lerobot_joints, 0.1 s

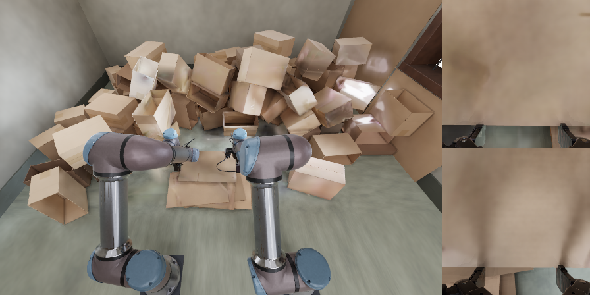R joints 96 -49 98 -139 -90 99, 619 -84 36, 0 -1 -100, 100 -5 0, 87. L joints 81 -50 100 -140 -90 -96, 637 313 33, 0 1 -100, -100 5 0, 88. Camera -100 6 1046, 66 2 -75, -1 -100 -3
{"right_j1.pos": 95.7, "right_j2.pos": -49.0, "right_j3.pos": 97.8, "right_j4.pos": -138.8, "right_j5.pos": -90.1, "right_j6.pos": 99.2, "right_grip.pos": 100, "left_j1.pos": 80.8, "left_j2.pos": -49.8, "left_j3.pos": 100.4, "left_j4.pos": -140.4, "left_j5.pos": -89.8, "left_j6.pos": -96.1, "left_grip.pos": 100}

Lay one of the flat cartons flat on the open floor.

{"right_j1.pos": 94.4, "right_j2.pos": -47.6, "right_j3.pos": 94.8, "right_j4.pos": -137.3, "right_j5.pos": -89.6, "right_j6.pos": 97.7, "right_grip.pos": 99, "left_j1.pos": 79.6, "left_j2.pos": -48.1, "left_j3.pos": 96.5, "left_j4.pos": -138.3, "left_j5.pos": -90.3, "left_j6.pos": -97.0, "left_grip.pos": 100}
